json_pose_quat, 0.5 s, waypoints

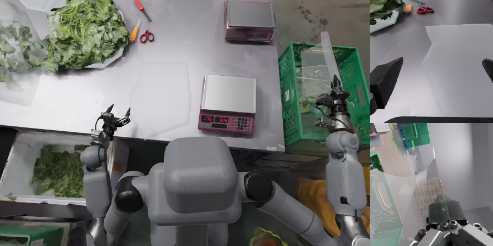R 428 -621 346, 98 -20 0, -1 -7 100, 2. L 419 336 128, 93 -25 -28, -25 -97 3, 88. Camera -13 37 1075, 33 -2 -94, -4 -100 1
{"right": {"position": [0.428, -0.621, 0.346], "rotation": [0.531, 0.564, 0.428, 0.465], "gripper": 0.002}, "left": {"position": [0.419, 0.336, 0.128], "rotation": [0.087, 0.794, -0.094, 0.594], "gripper": 0.088}}

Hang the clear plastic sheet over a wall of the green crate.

{"right": {"position": [0.442, -0.512, 0.284], "rotation": [0.563, 0.526, 0.468, 0.432], "gripper": 0.000}}
